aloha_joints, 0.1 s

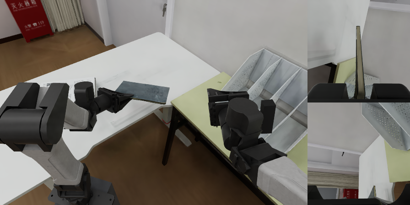R joints 34 62 35 13 26 81, 333 -67 269, 97 12 -21, -17 -29 -94, 50. L joints 16 89 23 45 36 -86, 365 214 152, 89 -36 -29, 32 3 95, 7. Camera -119 -4 716, 64 17 -75, 27 -96 2
[0.277, 1.550, 0.395, 0.792, 0.630, -1.500, 0.10, 0.601, 1.083, 0.615, 0.227, 0.462, 1.410, 0.68]

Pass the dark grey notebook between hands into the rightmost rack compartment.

[0.150, 1.526, 0.408, 0.890, 0.578, -1.543, 0.00, 0.686, 1.146, 0.550, 0.379, 0.588, 1.561, 0.68]
